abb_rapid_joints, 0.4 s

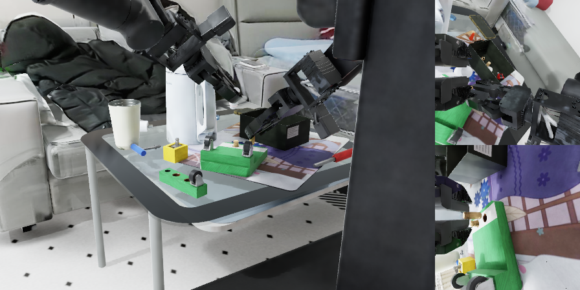R joints -58 -32 134 -114 105 30 75, 280 -48 68, 68 18 -71, -26 97 0, 14. L joints -41 64 -82 -123 2 3 -21, 289 14 181, 13 -80 -59, -84 22 -49, 15. Camera -527 573 387, 80 -50 -33, -53 -85 0
T_ROB_R: MoveAbsJ [-57.8,-31.8,134.5,-114.3,104.6,29.8,75.3], vmax, fine, tool0;
T_ROB_R: g_MoveTo 13.7;
T_ROB_L: MoveAbsJ [-41.1,64.2,-82.2,-123.3,1.6,3.1,-21.4], vmax, fine, tool0;
T_ROB_L: g_MoveTo 14.8;

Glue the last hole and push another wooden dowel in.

T_ROB_R: MoveAbsJ [-56.8,-32.3,133.0,-114.1,105.1,28.5,74.8], vmax, fine, tool0;
T_ROB_R: g_MoveTo 0.0;
T_ROB_L: g_MoveTo 0.0;
